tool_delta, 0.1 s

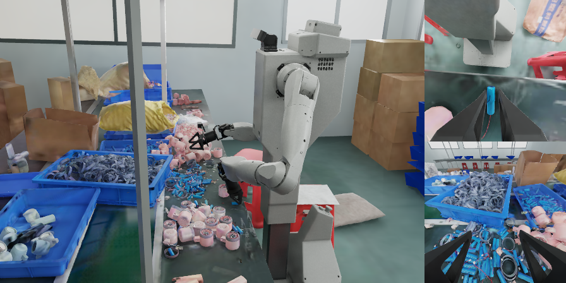R -120 741 1984, -93 36 -10, -11 0 99, 89. L 133 929 1667, 34 94 6, 17 1 -99, 22. Camera 947, 0 34 94, 100 0 0

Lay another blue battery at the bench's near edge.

L513499459506500485501
